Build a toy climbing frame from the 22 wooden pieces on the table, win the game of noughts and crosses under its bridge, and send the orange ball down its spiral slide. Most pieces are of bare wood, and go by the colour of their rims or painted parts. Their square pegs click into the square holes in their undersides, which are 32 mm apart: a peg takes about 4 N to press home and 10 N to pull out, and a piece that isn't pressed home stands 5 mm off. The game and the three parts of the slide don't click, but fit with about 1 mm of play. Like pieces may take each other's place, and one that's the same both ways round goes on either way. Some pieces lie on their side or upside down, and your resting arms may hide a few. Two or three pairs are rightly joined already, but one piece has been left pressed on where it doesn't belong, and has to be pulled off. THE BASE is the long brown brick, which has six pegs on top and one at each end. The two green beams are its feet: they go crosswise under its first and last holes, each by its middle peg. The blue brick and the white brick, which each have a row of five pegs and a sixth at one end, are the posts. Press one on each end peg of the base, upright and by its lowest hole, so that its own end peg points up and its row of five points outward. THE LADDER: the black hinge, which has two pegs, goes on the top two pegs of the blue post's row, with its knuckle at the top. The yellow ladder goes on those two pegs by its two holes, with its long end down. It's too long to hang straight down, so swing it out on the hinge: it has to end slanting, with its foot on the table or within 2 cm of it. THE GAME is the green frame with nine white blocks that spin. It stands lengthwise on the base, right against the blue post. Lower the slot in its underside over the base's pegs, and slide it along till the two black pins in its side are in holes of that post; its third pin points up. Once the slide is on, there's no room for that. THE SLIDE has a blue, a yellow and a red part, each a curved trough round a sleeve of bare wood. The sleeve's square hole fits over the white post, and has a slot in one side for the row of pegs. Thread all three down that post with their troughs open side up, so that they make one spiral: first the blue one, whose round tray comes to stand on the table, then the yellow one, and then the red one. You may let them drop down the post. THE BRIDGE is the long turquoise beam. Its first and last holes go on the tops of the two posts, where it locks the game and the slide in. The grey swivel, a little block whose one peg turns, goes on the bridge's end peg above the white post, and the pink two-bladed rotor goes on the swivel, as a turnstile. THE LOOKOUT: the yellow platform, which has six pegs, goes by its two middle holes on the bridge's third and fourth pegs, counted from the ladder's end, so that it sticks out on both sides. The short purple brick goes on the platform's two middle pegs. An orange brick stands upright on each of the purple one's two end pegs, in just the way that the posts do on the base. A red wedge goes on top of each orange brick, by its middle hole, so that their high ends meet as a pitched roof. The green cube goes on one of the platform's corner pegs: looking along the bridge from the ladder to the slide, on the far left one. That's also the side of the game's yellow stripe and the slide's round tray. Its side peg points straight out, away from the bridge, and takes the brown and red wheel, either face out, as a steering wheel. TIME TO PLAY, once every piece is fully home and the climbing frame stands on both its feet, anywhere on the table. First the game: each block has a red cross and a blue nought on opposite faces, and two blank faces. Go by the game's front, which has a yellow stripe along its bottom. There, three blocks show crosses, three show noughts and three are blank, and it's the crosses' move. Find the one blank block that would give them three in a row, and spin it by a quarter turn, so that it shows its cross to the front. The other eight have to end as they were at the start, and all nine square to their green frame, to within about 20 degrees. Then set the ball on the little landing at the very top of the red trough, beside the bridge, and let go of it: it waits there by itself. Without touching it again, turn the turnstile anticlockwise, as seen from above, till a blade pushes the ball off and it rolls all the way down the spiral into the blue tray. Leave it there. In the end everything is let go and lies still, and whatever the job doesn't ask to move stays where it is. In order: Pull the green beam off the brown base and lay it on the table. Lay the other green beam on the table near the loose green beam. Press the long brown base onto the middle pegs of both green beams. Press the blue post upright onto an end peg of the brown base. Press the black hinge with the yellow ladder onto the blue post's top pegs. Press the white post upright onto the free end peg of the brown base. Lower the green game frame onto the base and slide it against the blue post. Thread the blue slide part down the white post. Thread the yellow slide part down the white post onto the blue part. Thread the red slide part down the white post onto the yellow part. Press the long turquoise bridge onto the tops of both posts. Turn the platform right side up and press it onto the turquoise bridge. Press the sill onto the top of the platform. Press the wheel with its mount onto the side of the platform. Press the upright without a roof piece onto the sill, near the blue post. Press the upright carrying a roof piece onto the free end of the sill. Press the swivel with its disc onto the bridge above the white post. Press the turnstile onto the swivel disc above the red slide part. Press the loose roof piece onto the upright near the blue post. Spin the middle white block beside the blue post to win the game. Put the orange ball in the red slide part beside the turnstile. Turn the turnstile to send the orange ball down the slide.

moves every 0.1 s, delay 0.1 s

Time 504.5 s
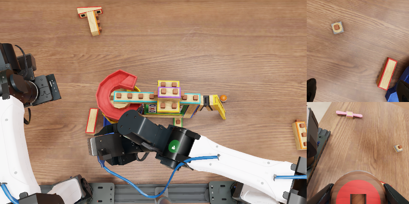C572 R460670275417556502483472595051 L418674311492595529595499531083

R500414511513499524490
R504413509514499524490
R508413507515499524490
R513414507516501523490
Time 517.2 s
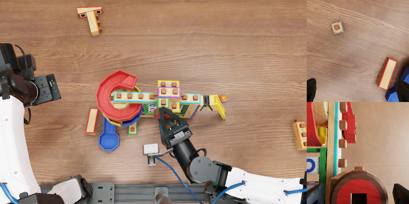C572 R503670297453500588500400500072 L418674311492595529595499531083

R518495476498502506500
R523500476496503509500
R523497484493504516500
R522501492490505518500
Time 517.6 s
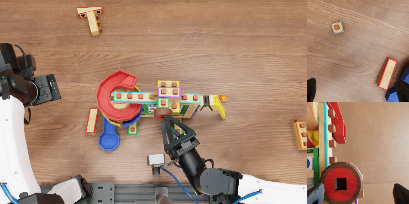C572 R506664290451496587509400501073 L418674311492595529595499531083

R519500497489505521500
R517498497489504523500
R515496498488504524500
R514493499488503524500
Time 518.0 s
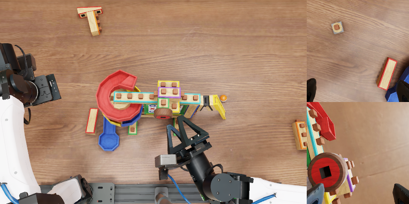C572 R512660288456494590531405509073 L418674311492595529595499531083

R515490502489504526500
R516486504489505528500
R516486508488506526500
R516485512488507526500
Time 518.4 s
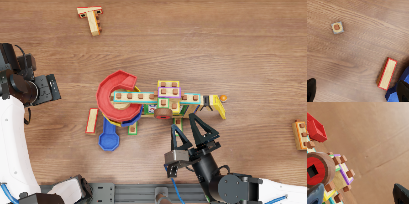C572 R516657289460495592552417518073 L418674311492595529595499531083

R515482523487510523500
R512484531486512518500
R512485536486513514500
R511487536487512512500
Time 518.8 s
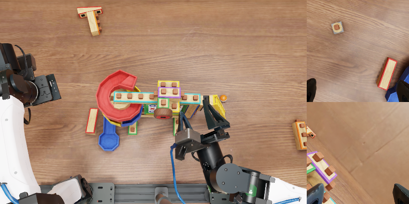C572 R523651297475502597567428519073 L418674311492595529595499531083

R508491529489509510500
R511494528489508508500
R515496530488509506500
R512497525490508506500
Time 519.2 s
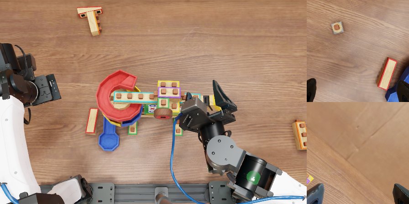C572 R529648308489514598573433517073 L418674311492595529595499531083

R513498524489508507500
R519503525487509505500
R515502521490508505500
R517501519490509507500
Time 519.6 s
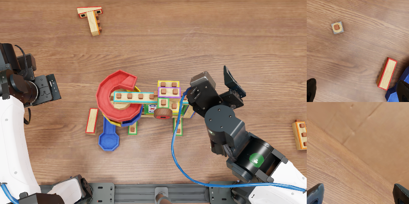C572 R536648317502528596575436517073 L418674311492595529595499531083

R523504520487510506500
R518503516491508506500
R519503515491509507500
R525506514488511507500
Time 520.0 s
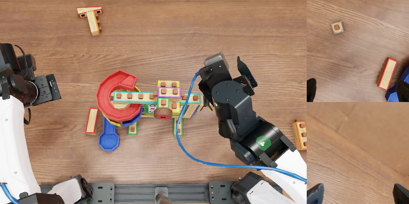C572 R544648323512539591579441515073 L418674311492595529595499531083

R533507515486515508500
R534507513486515510500
R534507510487515511500
R533508508487516511500
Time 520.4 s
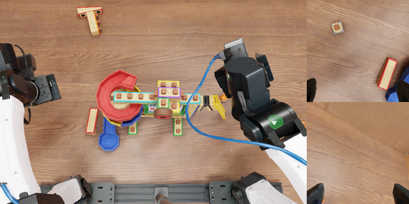C572 R557649327525554580584446510073 L418674311492595529595499531083

R532509505487516511500
R533510503488516511500
R533512501488516511500
R533514499487516510500
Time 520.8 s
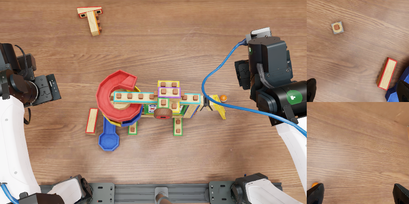C572 R571651327534569564589455501073 L418674311492595529595499531083

R533518499485516509500
R534521499484515508500
R521516501489510506500
R521518500489507505500
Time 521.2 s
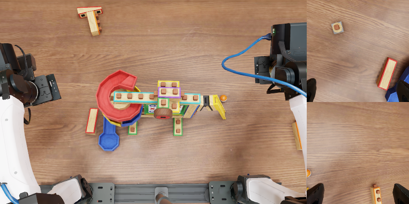C572 R583656326539581544592461491073 L418674311492595529595499531083

R524521498486506504500
R523521498486505503500
R522525498484503502483
R525527497483502503483
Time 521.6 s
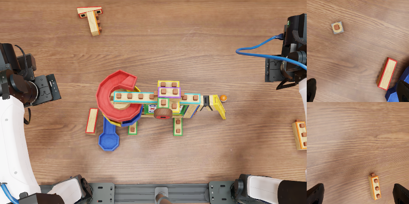C572 R592661324539587530592463487068 L418674311492595529595499531083

R524525497485501502492
R524529495483500503500
R524530493481499504500
R523528494483499503500
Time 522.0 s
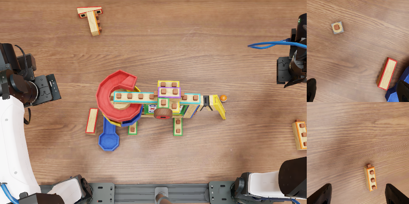C572 R600668323538592513593464489057 L418674311492595529595499531083

R522531493483498504500
R523531490482497506500
R522529490483498506500
R522532488482497507500
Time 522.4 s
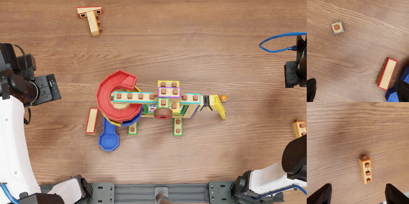C572 R609677320534594496594466493057 L418674311492595529595499531083

R521533486482497508500
R519530486484497508500
R519532484484497509500
R519532482483496511500
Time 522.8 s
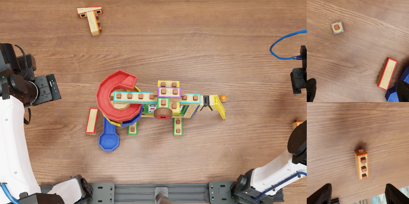C572 R617685316527594481596472497057 L418674311492595529595499531083

R517530482485497510500
R516532480485496512500
R515533477484496513500
R513530479485497513500
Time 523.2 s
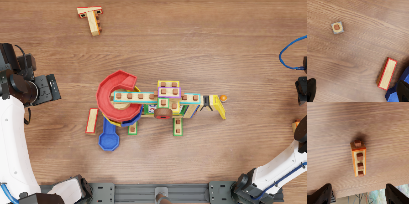C572 R623694310518593467598480500057 L418674311492595529595499531083

R510530478486497513500
R507525481489497512500
R506523481490497512500
R504521483491497511500
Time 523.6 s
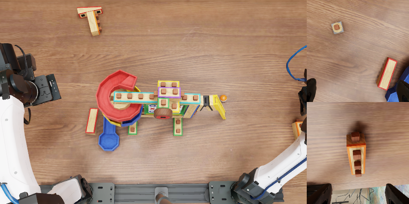C572 R628701303509589456600491502057 L418674311492595529595499531083

R501516489493497508500
R498515491495497506500
R497514492496498505500
R496516490496498505500
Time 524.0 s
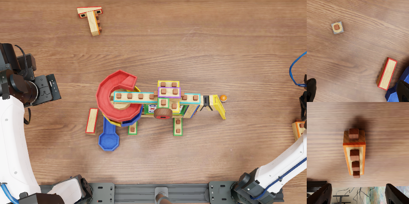C572 R629704300505588452600496502057 L418674311492595529595499531083

R495518488495498505500
R493519486495498505500
R493519486495498505500
R493517486495498505500
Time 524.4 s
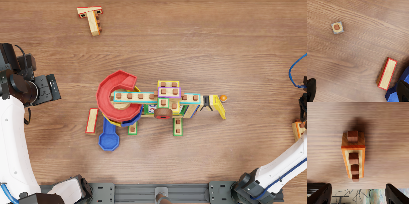C572 R629706299504588452600497503057 L418674311492595529595499531083

R494513488495498504500
R494511489495498504500
R495510490495498504500
R495510491495498504500
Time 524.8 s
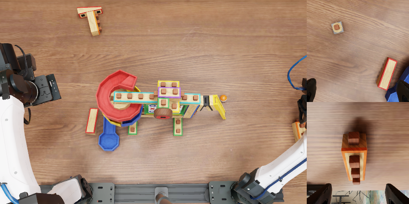C572 R629708299504588452600497503057 L418674311492595529595499531083

R495510491496498504500
R495510491496498503500
R496509492496499503500
R498506495497499502500
R499504497
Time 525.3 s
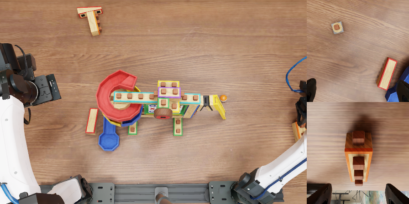C572 R628710297502587450600500504056 L418674311492595529595499531083

R499502497
hold
hold
hold
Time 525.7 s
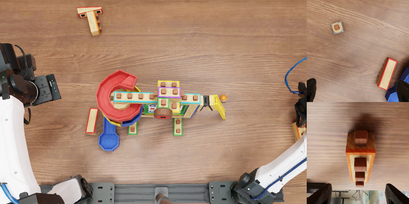C572 R628711296502586449600501505056 L418674311492595529595499531083

hold
R501509494
R502517488
R501515487
R501511489
R501510493
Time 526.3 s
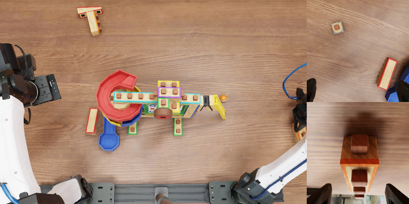C572 R628716293501585448600501504056 L418674311492595529595499531083

R501510493
R501505496
R501503496
R501504497
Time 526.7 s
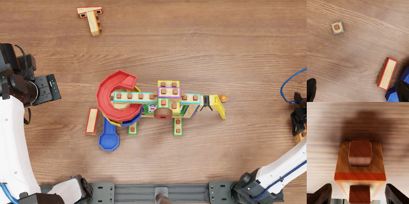C572 R628720290501585448600501504056 L418674311492595529595499531083

R501505497
R501504497
R501505497
R501505496
